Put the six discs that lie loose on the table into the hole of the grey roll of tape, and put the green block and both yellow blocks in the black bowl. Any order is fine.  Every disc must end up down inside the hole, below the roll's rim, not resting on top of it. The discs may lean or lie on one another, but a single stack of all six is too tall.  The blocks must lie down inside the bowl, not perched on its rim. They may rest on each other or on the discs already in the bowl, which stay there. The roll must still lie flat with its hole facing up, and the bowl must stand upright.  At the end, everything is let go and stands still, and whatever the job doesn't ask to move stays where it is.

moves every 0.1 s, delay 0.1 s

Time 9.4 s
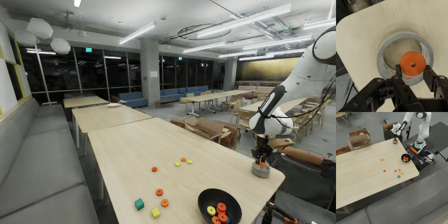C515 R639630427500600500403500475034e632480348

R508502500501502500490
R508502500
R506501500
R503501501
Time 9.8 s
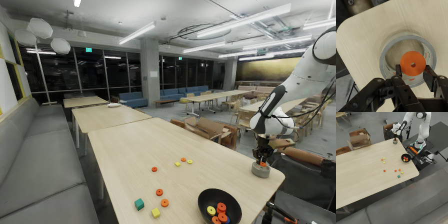C515 R640630427500600499403500476034e632480348

hold
R501510504502501500490
R501520508503501499490
R502528502
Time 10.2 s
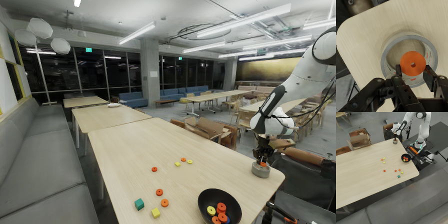C515 R640631427499600500403499477034e632481349

R503532496
R504527490499499499490
R504520485
R504510489
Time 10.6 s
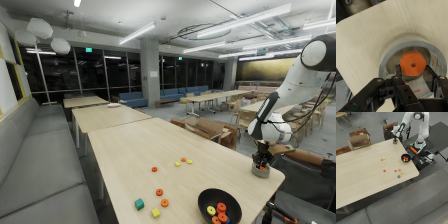C515 R641640426500600500403500477034e631484355

R503503493
R501499496
R500498497
R500498497
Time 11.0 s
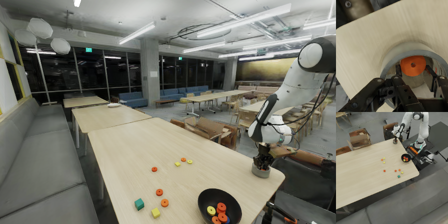C515 R641642424500600499403500477034e630485357

R500498497
R500497497500501500514
R500497498
R499490501
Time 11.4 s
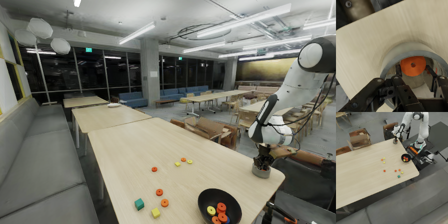C515 R641642424500600500403500477037e630485357

R498484503500501500496
R498474502500501500491
R498466500499501500491
R498448496
